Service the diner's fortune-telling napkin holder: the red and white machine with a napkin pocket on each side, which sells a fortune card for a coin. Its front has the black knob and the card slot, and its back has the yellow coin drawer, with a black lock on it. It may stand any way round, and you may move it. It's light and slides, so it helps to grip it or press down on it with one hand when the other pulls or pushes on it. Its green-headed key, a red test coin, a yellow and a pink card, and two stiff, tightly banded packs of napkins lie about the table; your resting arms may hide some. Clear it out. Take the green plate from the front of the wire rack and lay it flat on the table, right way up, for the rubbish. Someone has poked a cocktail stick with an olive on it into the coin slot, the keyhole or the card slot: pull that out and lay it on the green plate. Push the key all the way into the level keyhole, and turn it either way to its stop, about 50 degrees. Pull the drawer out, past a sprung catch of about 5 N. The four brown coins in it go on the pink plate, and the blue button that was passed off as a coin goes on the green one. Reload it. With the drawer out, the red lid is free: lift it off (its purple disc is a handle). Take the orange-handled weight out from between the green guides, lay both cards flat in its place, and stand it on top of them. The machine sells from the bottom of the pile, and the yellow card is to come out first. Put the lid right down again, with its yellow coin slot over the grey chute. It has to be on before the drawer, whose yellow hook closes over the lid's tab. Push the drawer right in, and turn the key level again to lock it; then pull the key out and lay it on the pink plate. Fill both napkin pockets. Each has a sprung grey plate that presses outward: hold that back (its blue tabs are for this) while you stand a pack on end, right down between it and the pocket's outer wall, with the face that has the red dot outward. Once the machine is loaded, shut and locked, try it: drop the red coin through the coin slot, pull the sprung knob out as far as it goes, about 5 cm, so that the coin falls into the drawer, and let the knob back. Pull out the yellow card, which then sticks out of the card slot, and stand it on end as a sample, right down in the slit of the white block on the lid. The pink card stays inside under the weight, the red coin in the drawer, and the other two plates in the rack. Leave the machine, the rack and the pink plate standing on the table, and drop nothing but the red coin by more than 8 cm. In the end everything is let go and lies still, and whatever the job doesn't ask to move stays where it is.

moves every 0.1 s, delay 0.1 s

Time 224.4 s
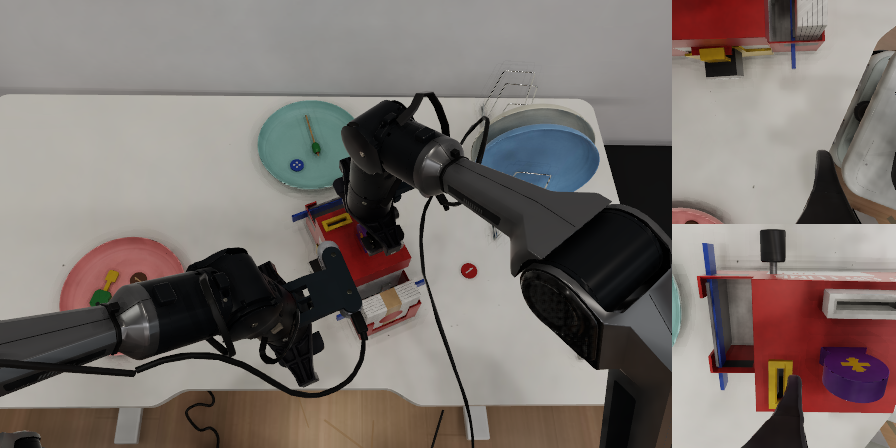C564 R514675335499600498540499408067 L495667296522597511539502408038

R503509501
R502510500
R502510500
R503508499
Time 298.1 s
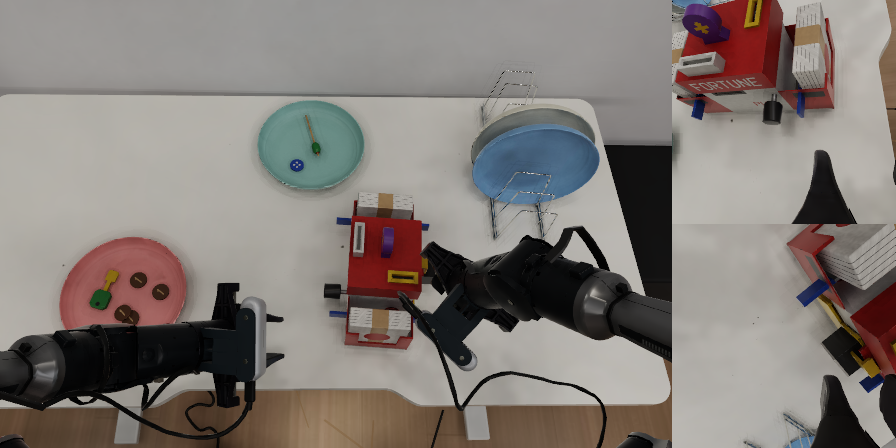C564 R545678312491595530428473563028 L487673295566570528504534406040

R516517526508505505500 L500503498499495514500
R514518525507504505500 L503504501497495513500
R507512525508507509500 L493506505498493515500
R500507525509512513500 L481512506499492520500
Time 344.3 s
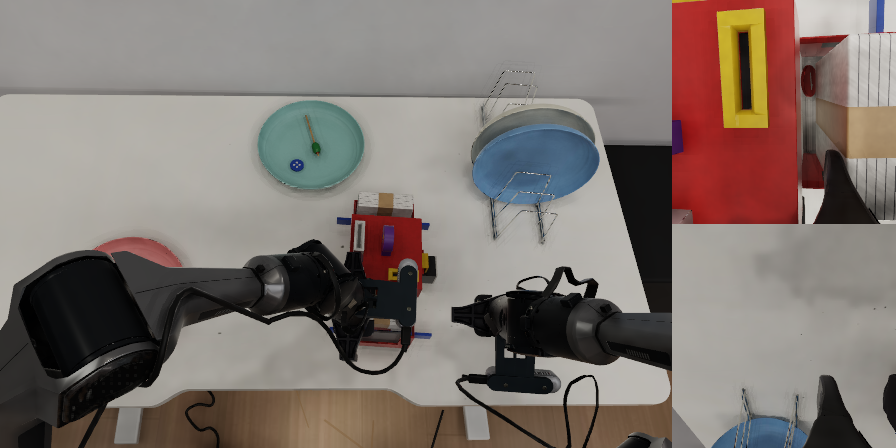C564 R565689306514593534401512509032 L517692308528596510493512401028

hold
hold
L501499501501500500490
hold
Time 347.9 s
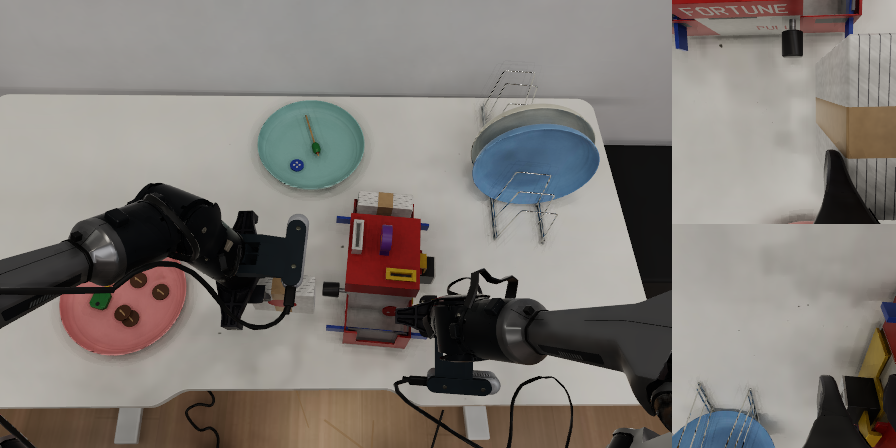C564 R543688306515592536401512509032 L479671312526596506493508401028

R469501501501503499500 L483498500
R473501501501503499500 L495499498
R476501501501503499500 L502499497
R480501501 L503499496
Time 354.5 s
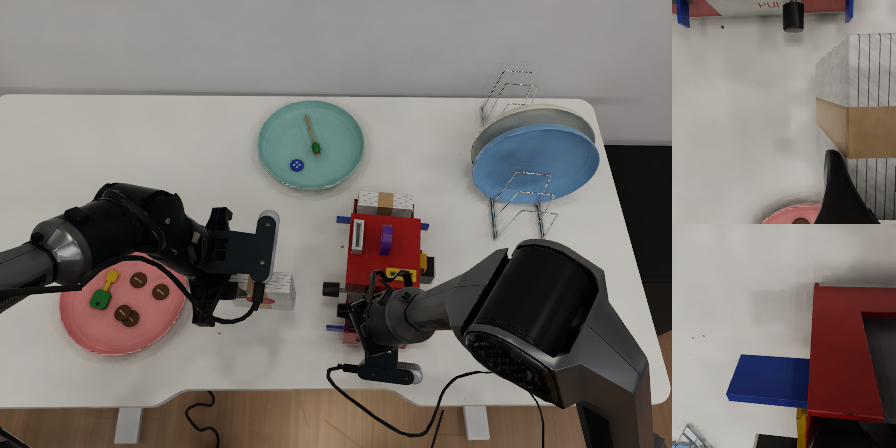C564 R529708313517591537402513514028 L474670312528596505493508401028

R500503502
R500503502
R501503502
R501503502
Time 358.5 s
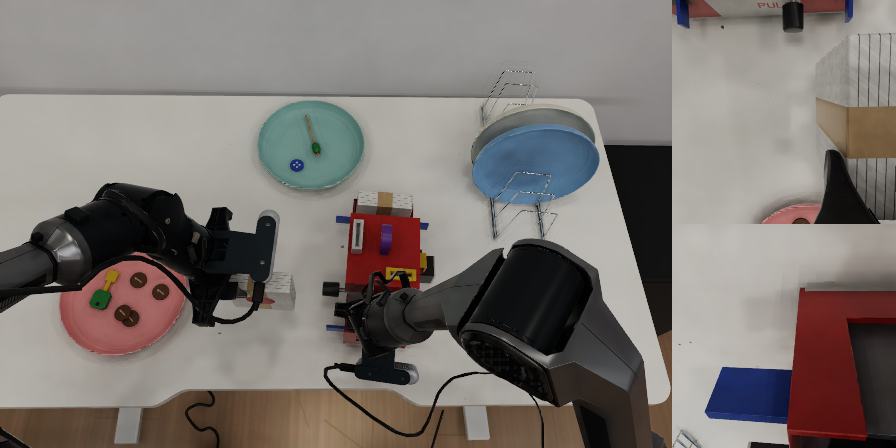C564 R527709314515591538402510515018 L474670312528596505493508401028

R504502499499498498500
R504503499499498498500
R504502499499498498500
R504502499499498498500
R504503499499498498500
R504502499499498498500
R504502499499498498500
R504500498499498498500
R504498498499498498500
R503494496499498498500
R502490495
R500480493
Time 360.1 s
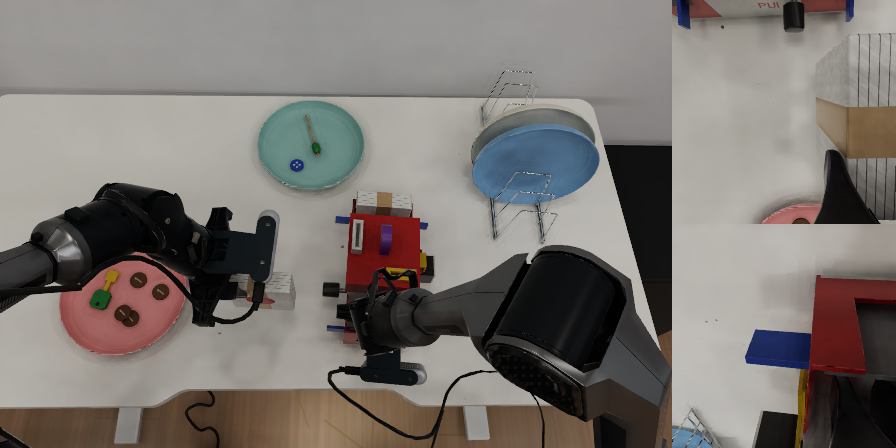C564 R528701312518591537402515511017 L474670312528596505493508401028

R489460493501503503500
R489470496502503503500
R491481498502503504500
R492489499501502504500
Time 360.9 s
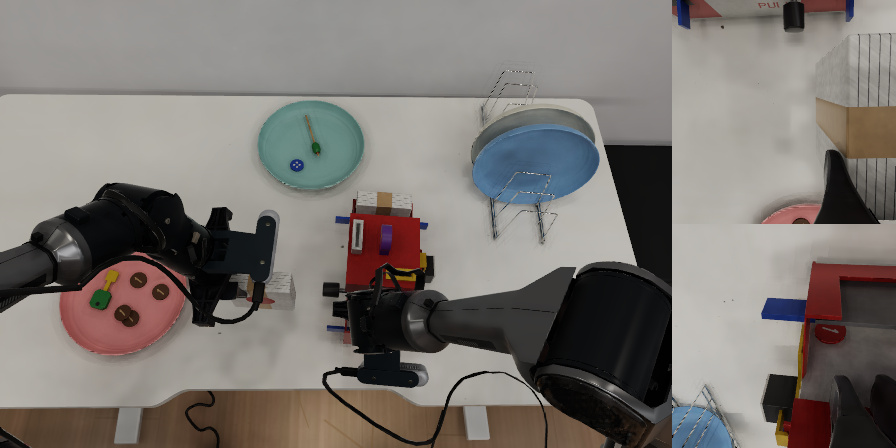C564 R527691310518591537402515511017 L474670312528596505493508401028

R496495500501502502500
R498498500
hold
hold
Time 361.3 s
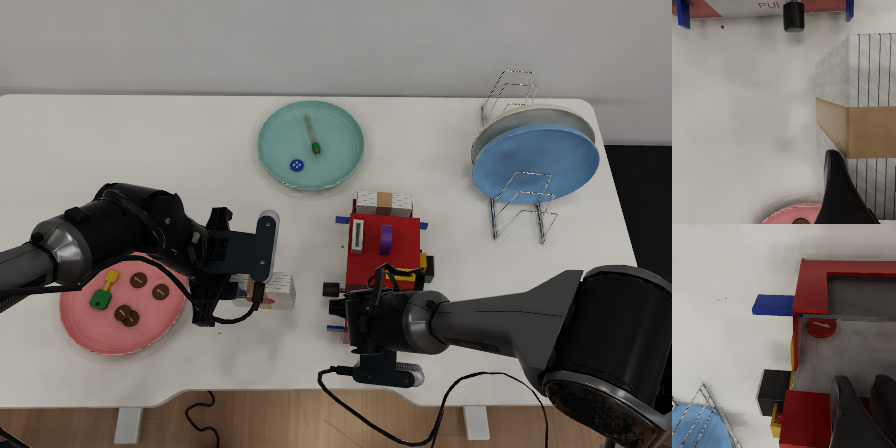C564 R525690310517591537402513513017 L474670312528596505493508401028

hold
hold
R501487501502506504518 L503501498498505495490
R501474502503513509518 L506502496496509490490
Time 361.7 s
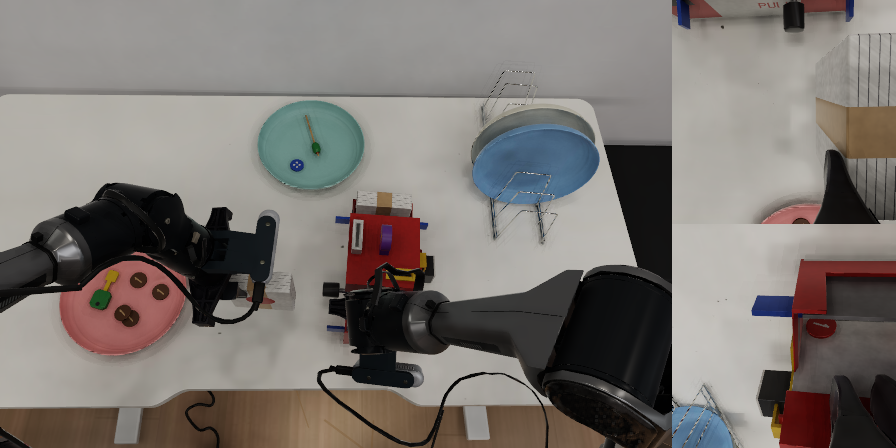C564 R525690310517591537402512514021 L474670312528596505493508401028

R502465503504518512509 L509503494494513487490
R503463503504520512500 L510506491492515486490
R504463504504520512500 L510506490492515485490
R504462505504521512500 L510505491492515485490
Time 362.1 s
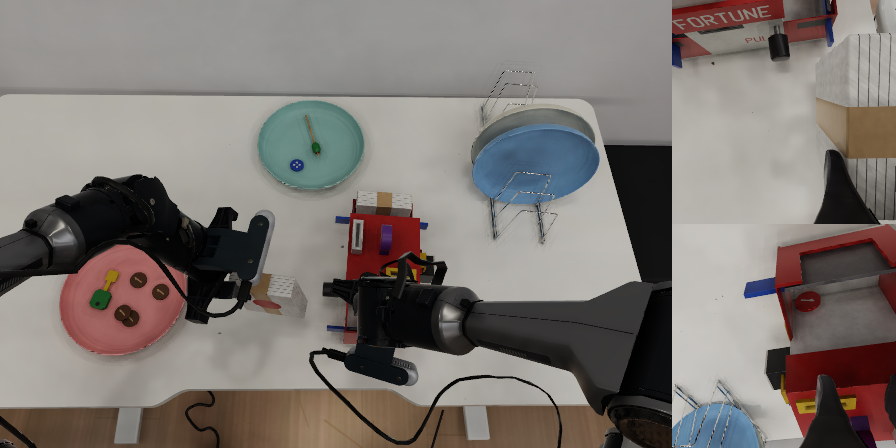C564 R525678310512591539405499531034 L477670311542591496481504402028

R504463505504521512500 L507503493495510489490
R504464505504521513500 L505502495497506494490
R503466506504521513500 L502502496497502498490
R502468508504521513500 L501502496497501499490
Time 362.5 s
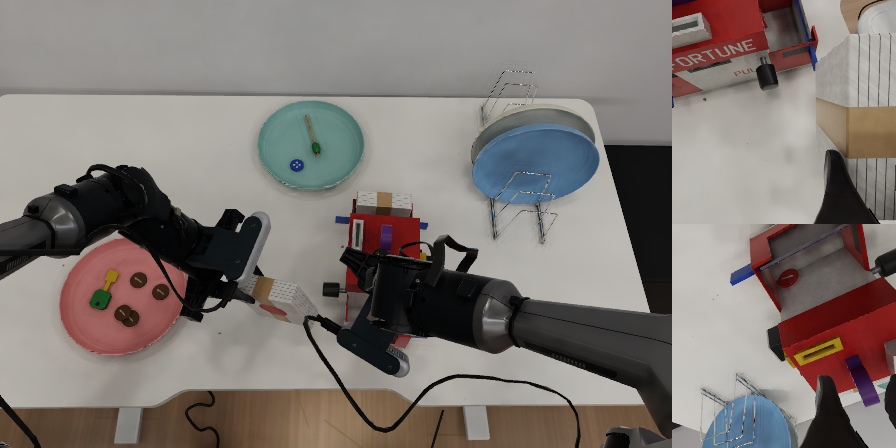C564 R525666311508590542416484551034 L478671310550586488471504404028

R501471510504521513500 L501502496
R501474511504520514500 L501502496
R500478512504520514500 L501502497
R498480513504520514500 L500502498
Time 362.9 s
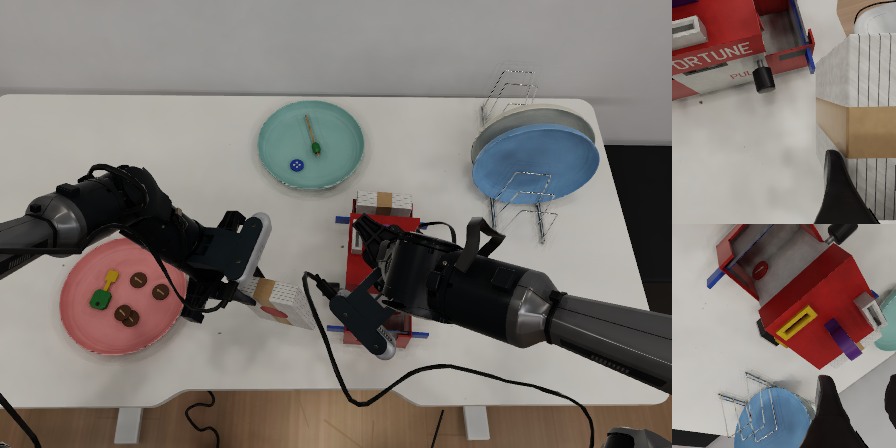C564 R524656314505589545432470567034 L479671309551585487471502404028

R497483515503521514500
R496485517503521515500
R496489519503520515500
R495492520503520515500
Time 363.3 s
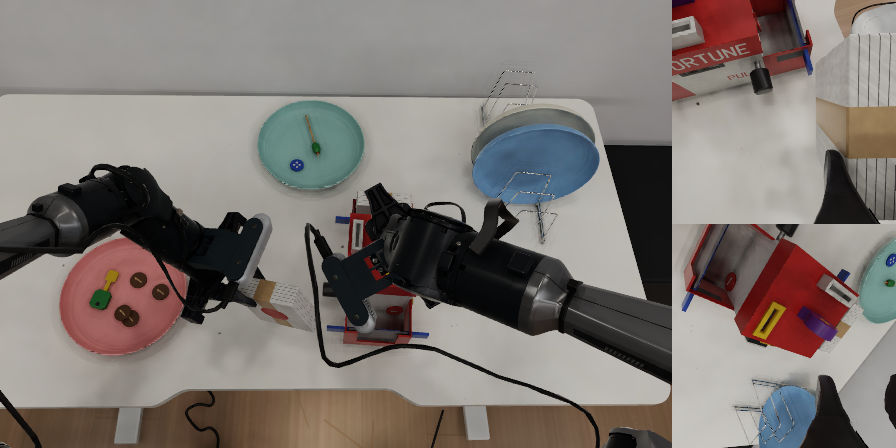C564 R523651318502588547458458580034 L479671309551585486471502404028

R493495521503520515500
R490498523503519516500
R488501525503519516500
R489503526503519516500
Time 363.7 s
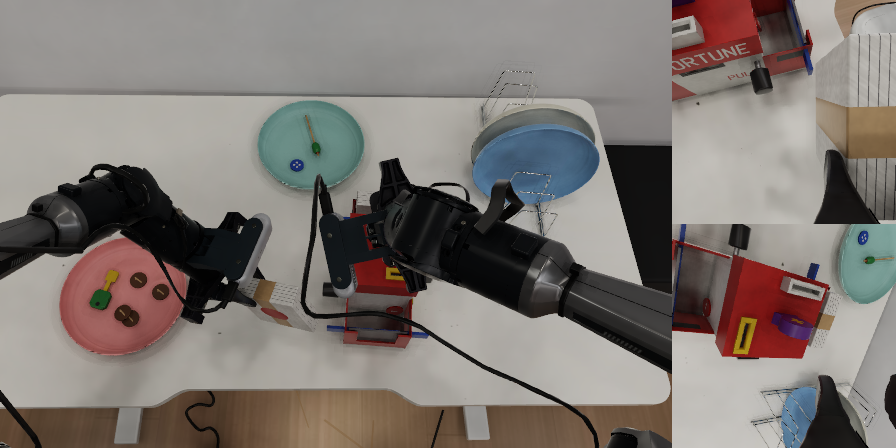C564 R520649324499587550484451586034 L479671309551585486471502404028

R489503526503519516500
R489502526503518516500
R489501527504518515500
R490501527504518515500
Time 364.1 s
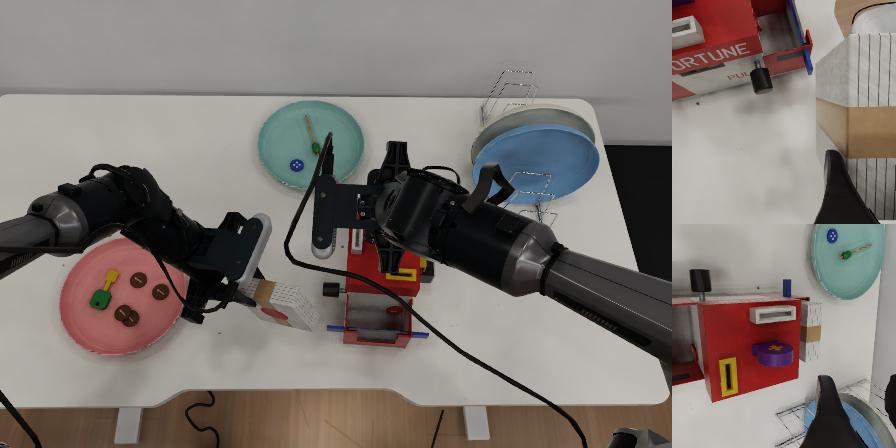C564 R517649331495585552512448585034 L479671309551585486471502404028

R490503528504518516500
R489505529504518516500
R488512531503518516500
R488517533503517516500
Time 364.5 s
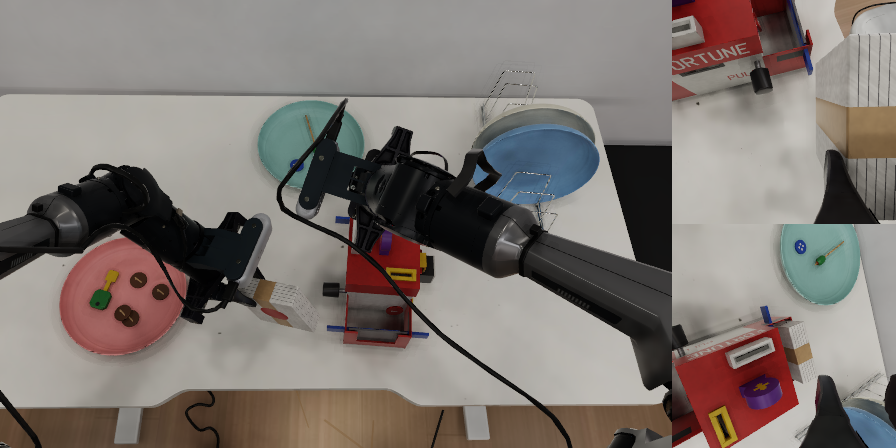C564 R514650337494583556536450579034 L479671309551585486471502404028

R488524535503516516500
R488528536502516516500
R490523528502511512500
R490525527502510511500
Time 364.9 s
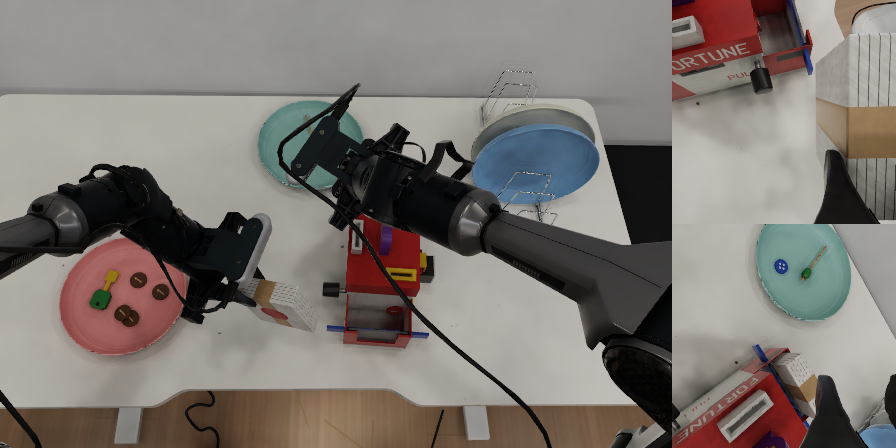C564 R510658347492581559558456568034 L479671309551585486471502404028

R490527529502509511500
R490530531502510512500
R490533531501510512500
R490534531501510512500
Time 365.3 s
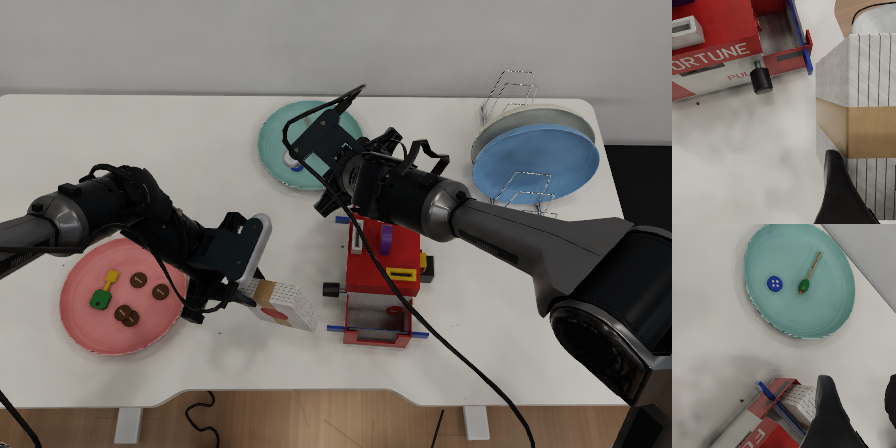C564 R507667355490579561571463560034 L479671309551585486471502404028

R489534531501509512500
R490535530501509512500
R490535530501509512500
R490535530501510513500
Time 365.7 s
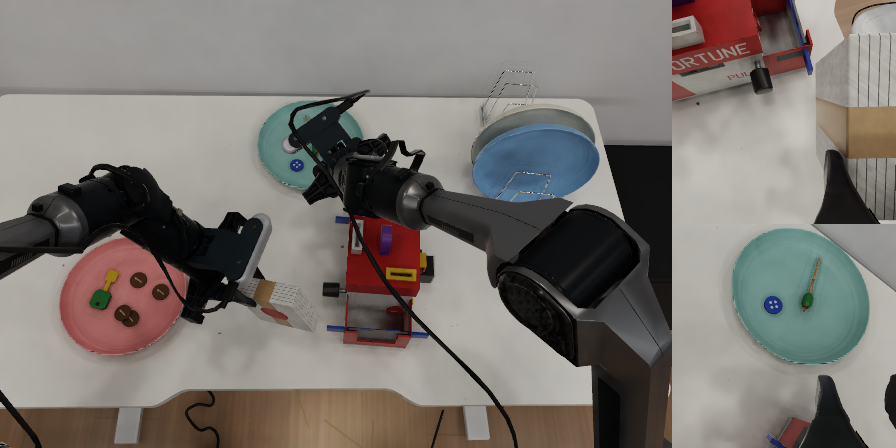C564 R503679366488577563584473548034 L479671309551585486471502404028

R490535530501510513500
R491536529501510512500
R492534527500509511500
R495525519500506508500
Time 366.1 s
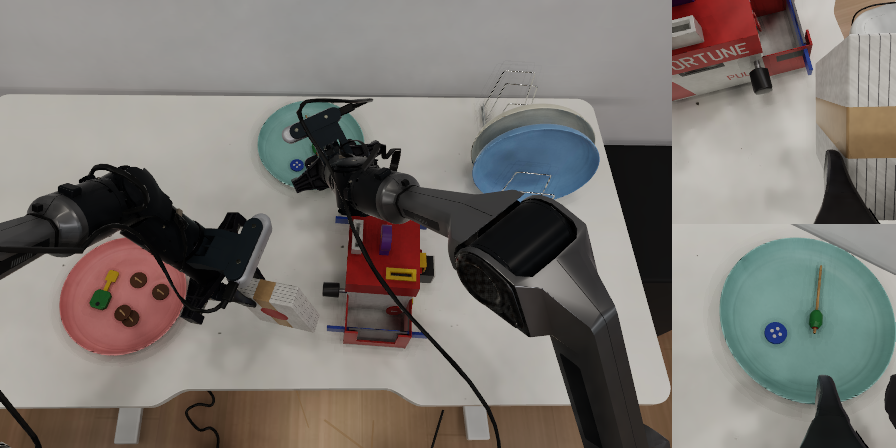C564 R500689374487574565591483537034 L479671309551585486471501404028

R496521517500504507500
R496518516500504506500
R496518515500504506500
R498517512500503504500
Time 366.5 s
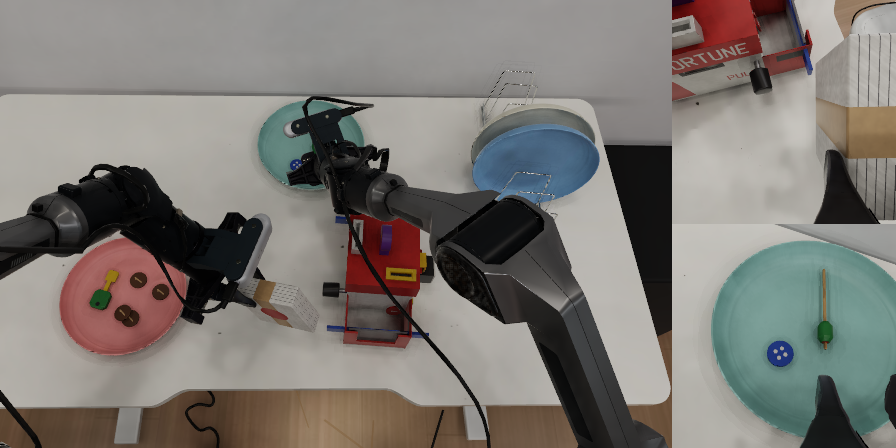C564 R498696380486573567595492530034 L479671309551585486471501404028

R499515510500502504500
R500513509500501503500
R500512508500501503500
R500511507
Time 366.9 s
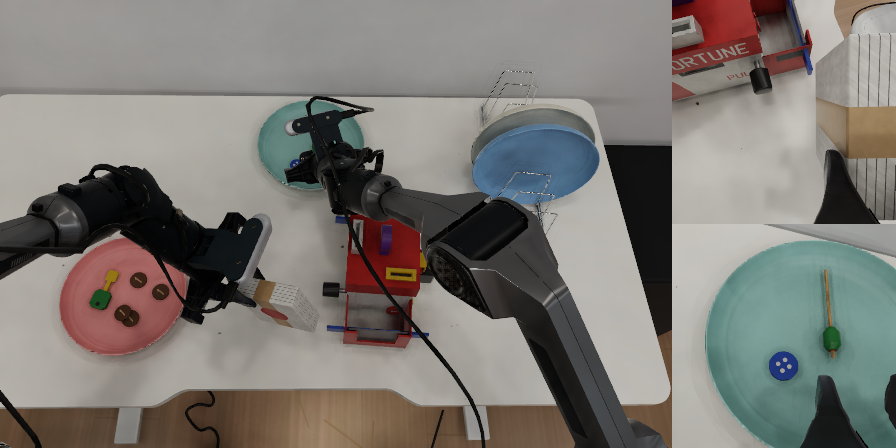C564 R497699382485572568596495526034 L479671309551585486471501404028

R499511507499501502500
R499511507499501502500
R501509505
R502507503
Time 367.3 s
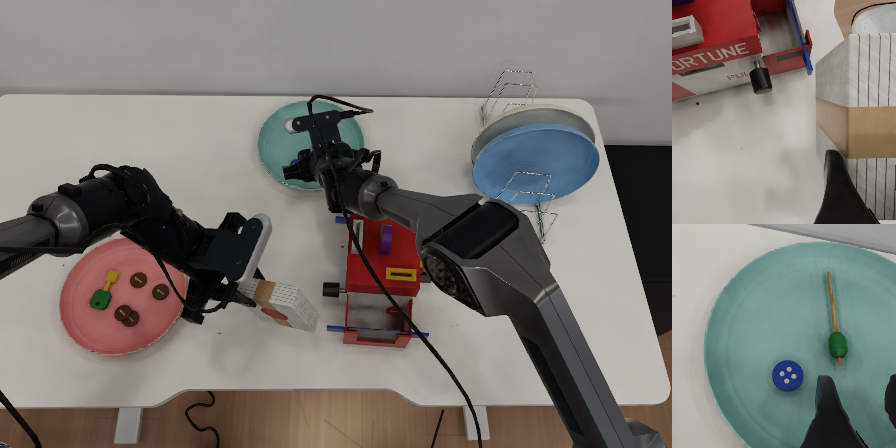C564 R496701384485572568597498524034 L479671309551585486471501404028

R503506502
R503505502
R502505501
R502505501
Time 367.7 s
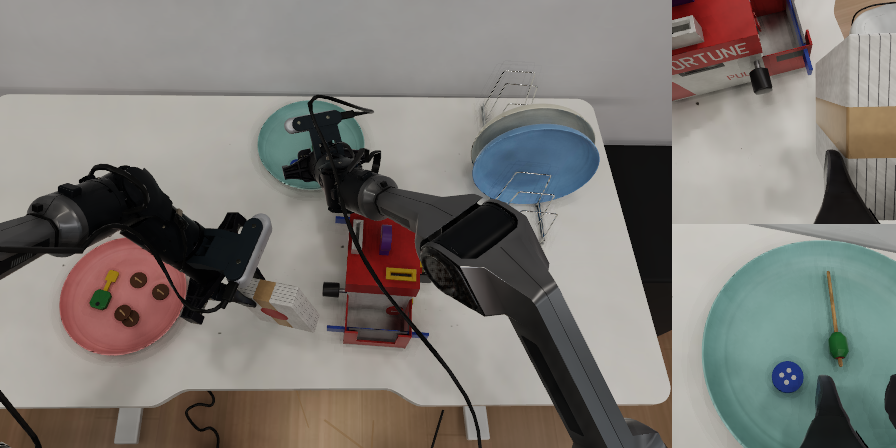C564 R496701385485572568597498524034 L479671309551585486471501404028

R502504501
R501503501
hold
hold
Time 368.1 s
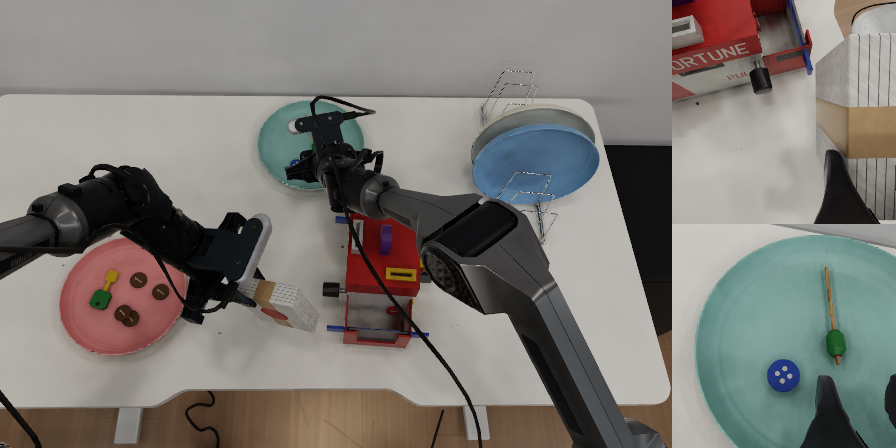C564 R497703385485572567597498524034 L479671309551585486471501404028

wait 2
R497507512501500501500
R495515525502501502500
R497515523
R499517519
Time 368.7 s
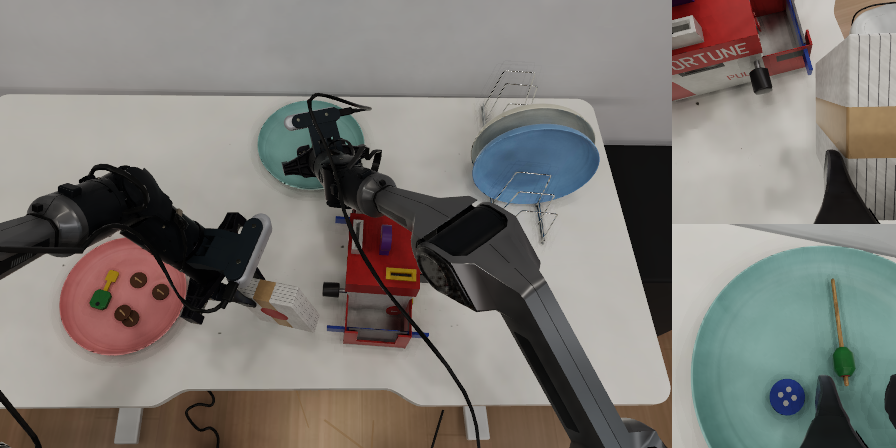C564 R495705390483571569597499525034 L479671309551585486471501404028

R498518517
R497515515
R499513511
R502509505
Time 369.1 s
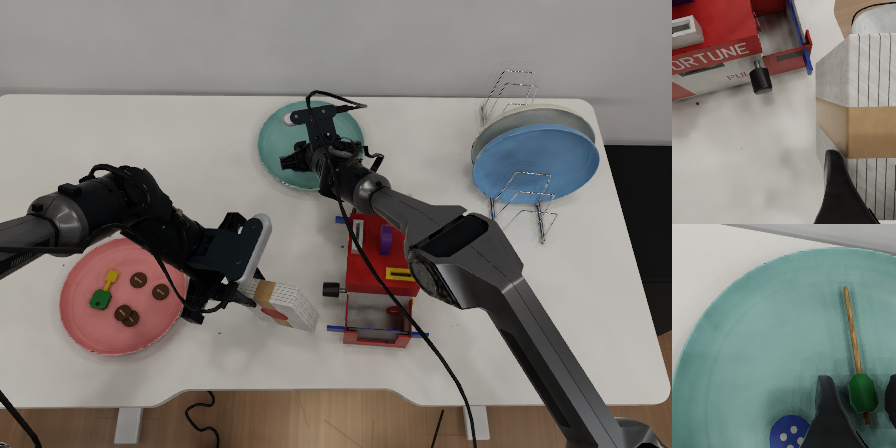C564 R493711395482570569597500525034 L479671309551585486471501404028

R503504502
R502501500
hold
hold
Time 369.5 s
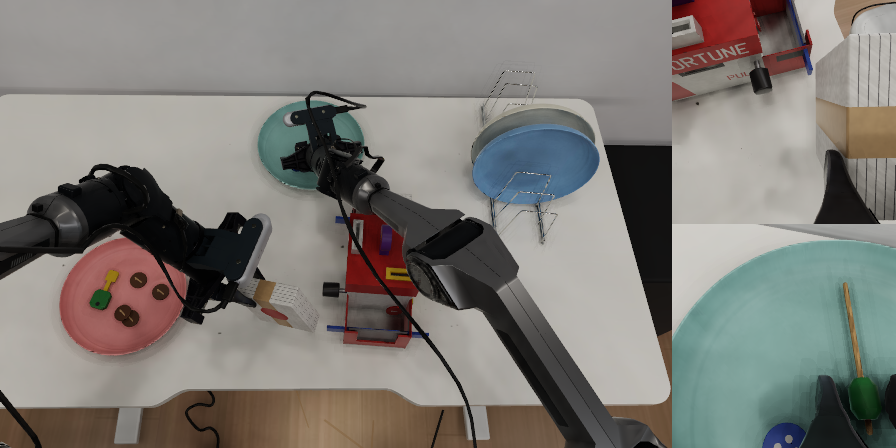C564 R494712396483571568597499524034 L479671309551585486471501404028

hold
hold
hold
R500500500500500500473
R500499500500500500473
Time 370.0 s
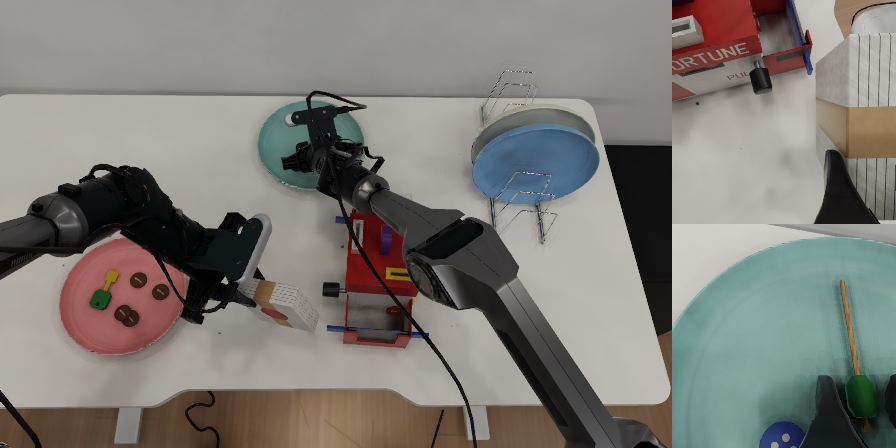C564 R494713396484571568597499524027 L479671309551585486471501404028

R500499500500500500486
R500499500500500500494
R500499500500500500494
R500499500500500500494
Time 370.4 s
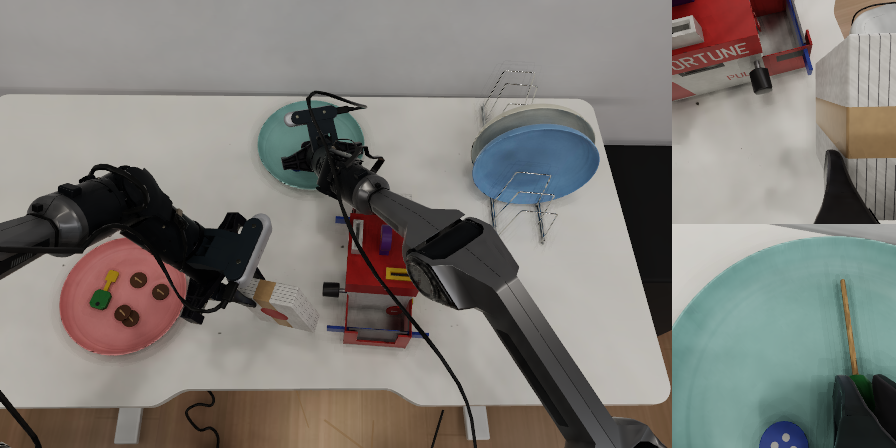C564 R494713396484571568597499524014 L479671309551585486471501404028

R499487499
R498475499
R498465498
R498459498
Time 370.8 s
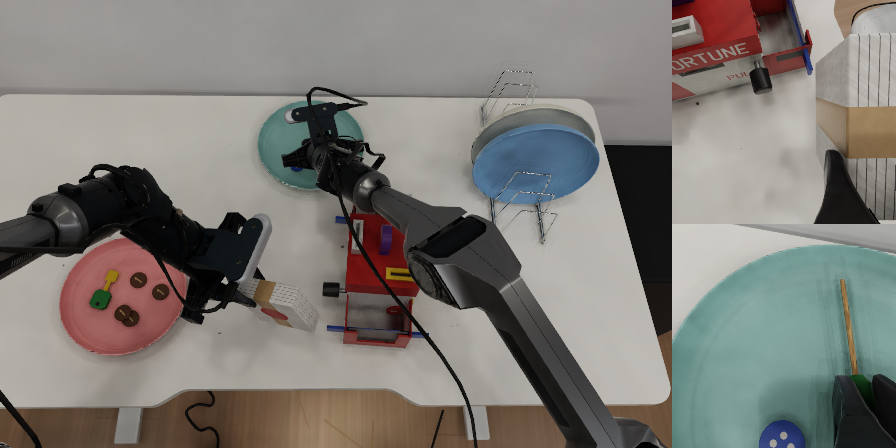C564 R494709396485572568597499523014 L479671309551585486471501404028

R498471498
R498486498
R499497497
R499502497
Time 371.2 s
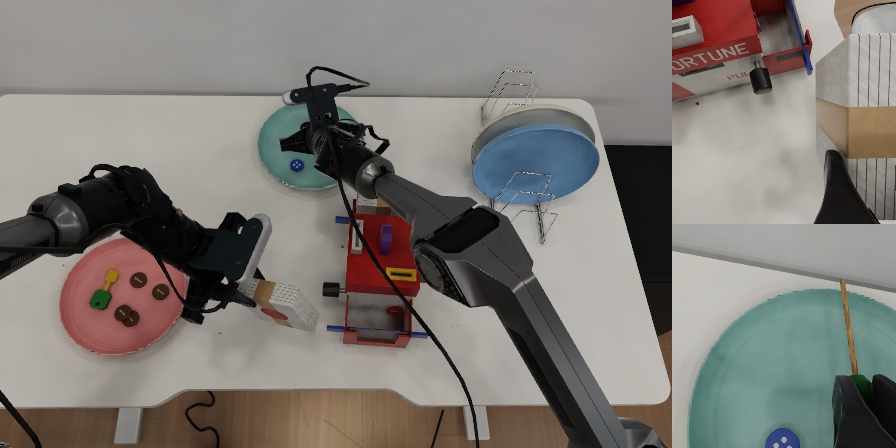C564 R494700397484571569597500523014 L479671309551585486471501404028

R499501497
R499500498
R499500498
R499499499
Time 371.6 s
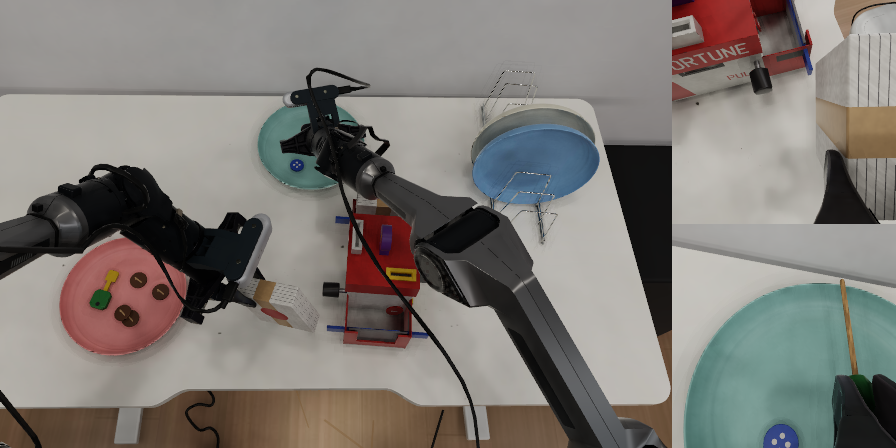C564 R494701396485572568597499523014 L479671309551585486471501404028

R499498500
R498498500
R498498500
R498499500
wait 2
R506493492500494494490
R514486484500489488490
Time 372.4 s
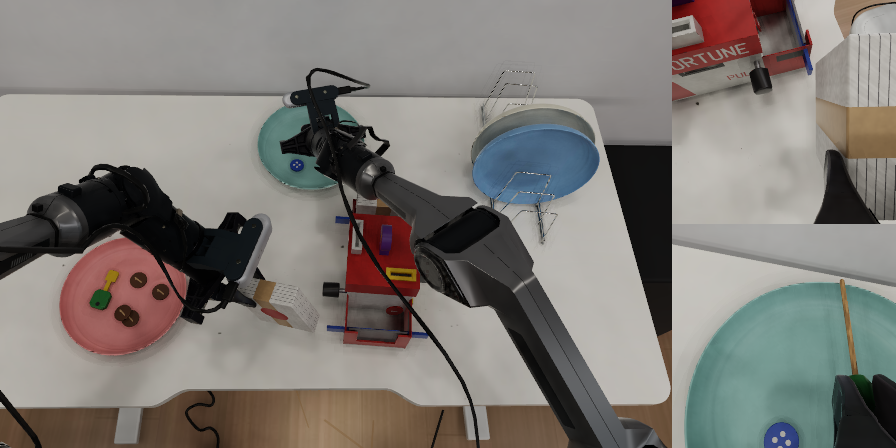C564 R495700395485572567597498524014 L479671309551585486471501404028

R518481478501485483490
R519479478502483482490
R518479477502483481490
R517481476501482481490
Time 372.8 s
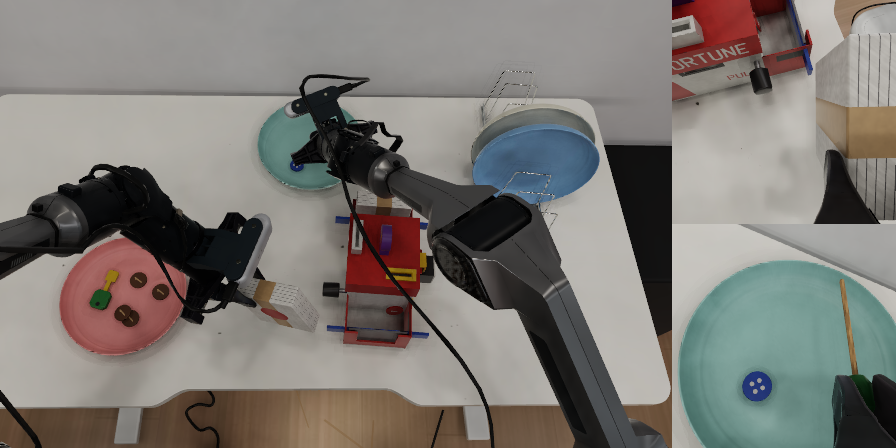C564 R500694388487575565591483538014 L479671309551585486471501404028

R518481476501482481490
R518482475500482480490
R519482475500483480490
R520482475500483480490
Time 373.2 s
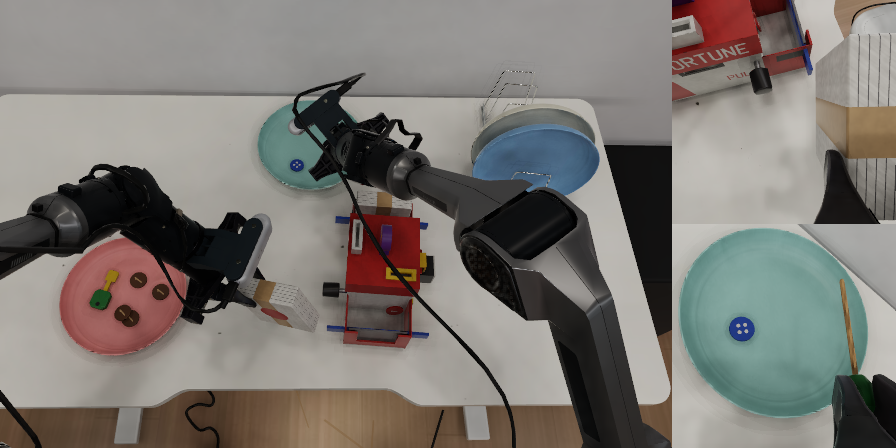C564 R507686379490577563573462557014 L479671309551585486471501404028

R520483474500484480490
R520484474499484480490
R520484474499485480490
R521484474499484480490
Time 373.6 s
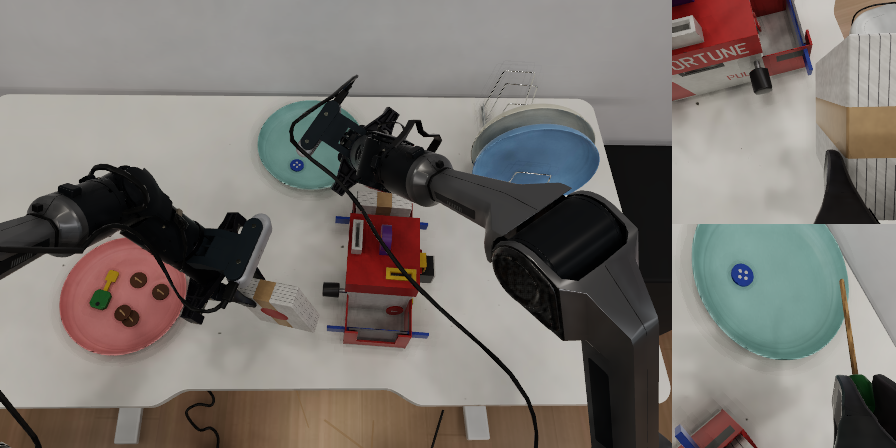C564 R514679371495578562551449569014 L479671309551585486471501404028

R521484473499485481490
R521484473499485481490
R521484474499485480490
R521484474499484480490
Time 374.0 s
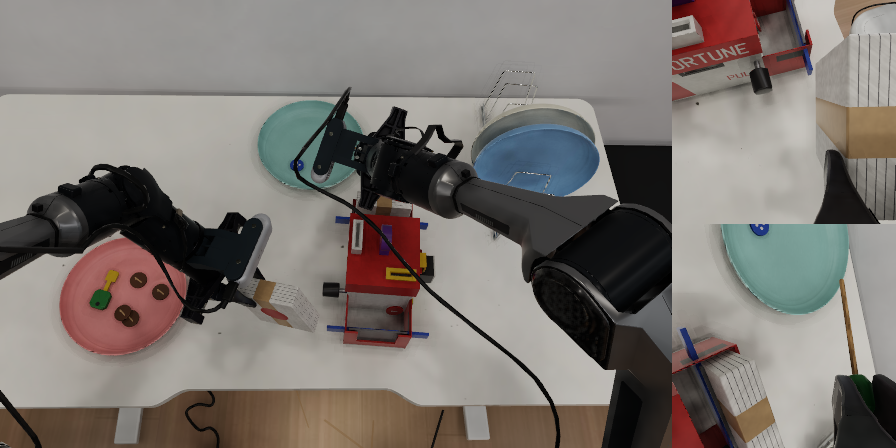C564 R520672362500579561526441576014 L479671309551585486471501404028

R521484474499484480490
R521484473499484480490
R521484473499485480490
R521483474499485480490
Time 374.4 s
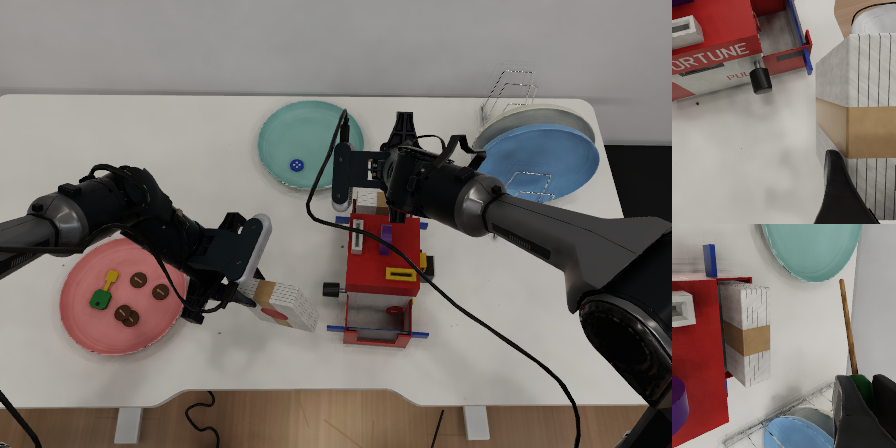C564 R527664354505578562498438578014 L479671309551585486471501404028

R522483474499484480490
R522484475499484479490
R522486473500484479490
R522489472500484479490
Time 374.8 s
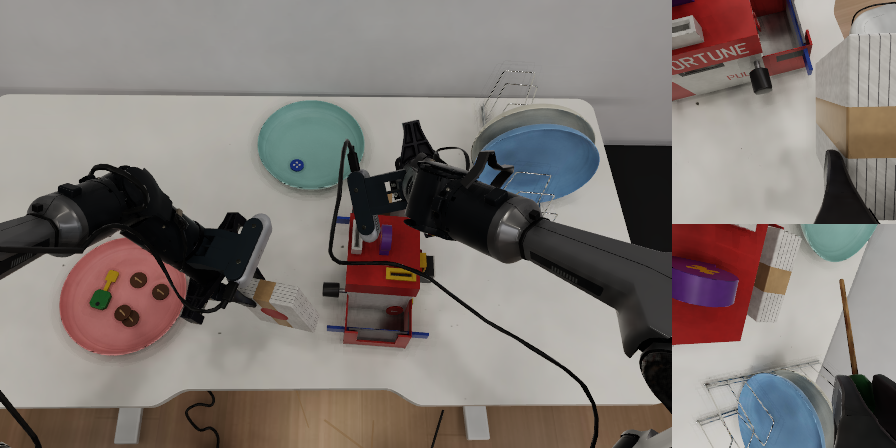C564 R533658346509577563474441576014 L479671309551585486471501404028

R522492471500484479490
R522495470500484479490
R522499468500484479490
R522502467500484479490
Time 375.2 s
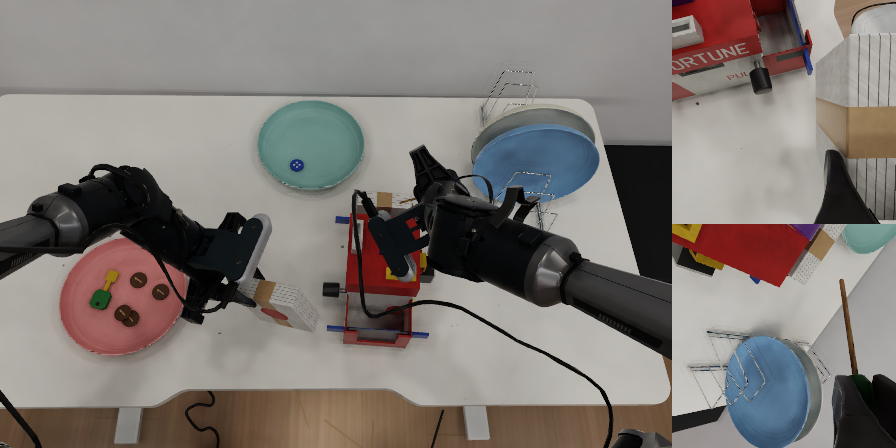C564 R540654335513574566445450567014 L479671309551585486471501404028

R522506465501484480490
R522509464501484480490
R516507476501489486490
R515508476501490486490
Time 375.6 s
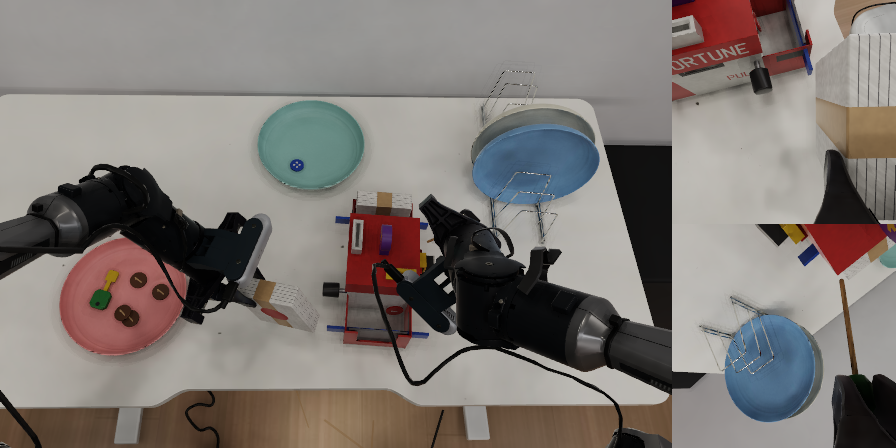C564 R547656323515571569426462555014 L479671309551585486471501404028

R515511472502489485490
R514510476502491487490
R516511475502490486490
R517511471502489485490
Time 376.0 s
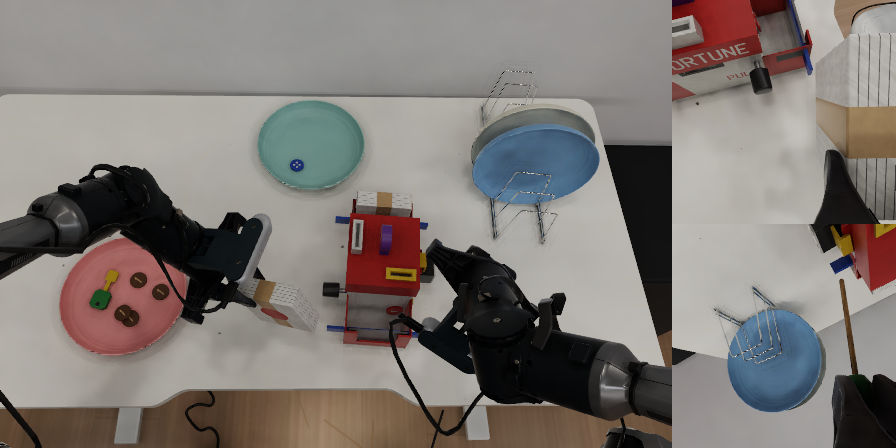C564 R551659314515568571415473544014 L479671309551585486471501404028

R515510476502491487490
R512511477502491487490
R508512476502489486490
R497514482503489485490
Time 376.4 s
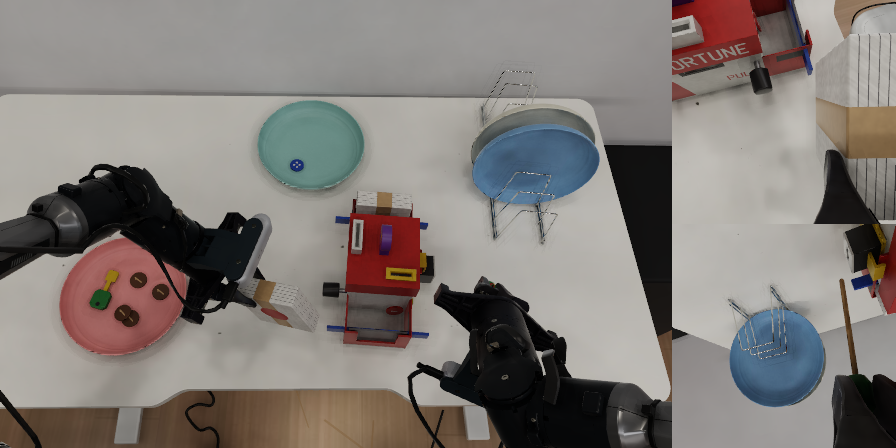C564 R554662305514565574406485531014 L479671309551585486471501404028

R487516489503490486490
R475515501503493488490
R467514509503494490490
R464510513503495493490
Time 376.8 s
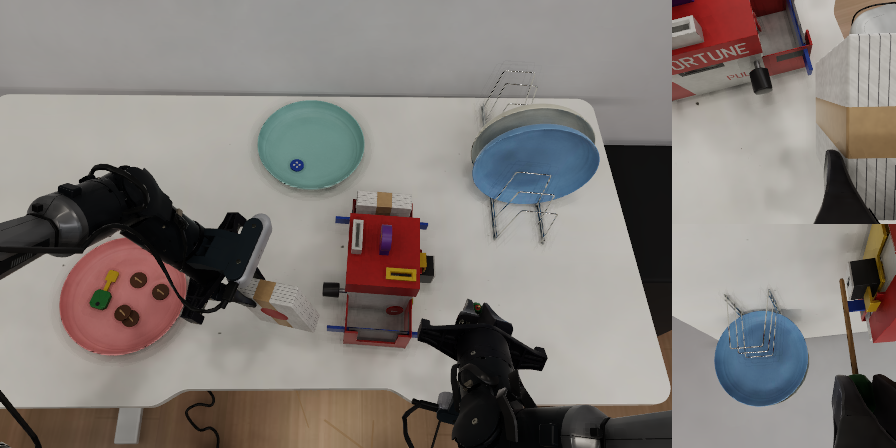C564 R549667303516563576403497523014 L479671309551585486471501404028

R466510513502496495490
R471510512501497495490
R475509511501497496490
R480508510501498496490
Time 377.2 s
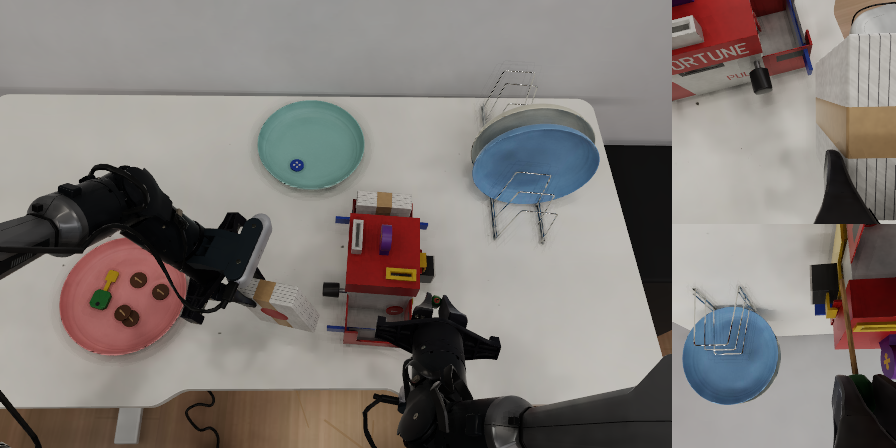C564 R537669306515561578402500518014 L479671309551585486471501404028

R485508509501498496490
R488507508501498496490
R491506507500499497490
R494508505500499497490
